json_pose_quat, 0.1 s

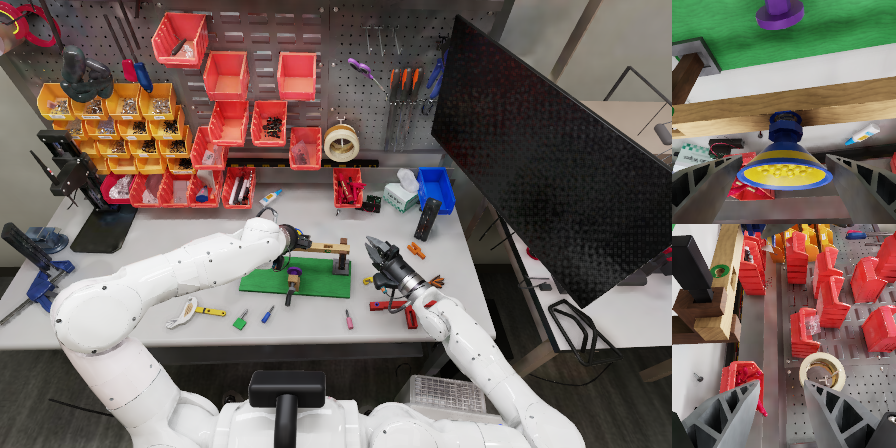R 511 -186 221, 78 62 0, 2 -3 100, 31. L 535 42 211, 63 -15 -76, 24 97 0, 58. Camera -81 -61 1046, 62 -2 -78, 0 -100 3
{"right": {"position": [0.511, -0.186, 0.221], "rotation": [0.296, 0.320, 0.631, 0.642], "gripper": 0.031}, "left": {"position": [0.535, 0.042, 0.211], "rotation": [0.345, 0.112, 0.931, -0.040], "gripper": 0.058}}

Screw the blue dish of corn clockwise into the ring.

{"right": {"position": [0.511, -0.187, 0.221]}, "left": {"position": [0.535, 0.043, 0.210], "rotation": [0.337, 0.187, 0.920, -0.073], "gripper": 0.055}}
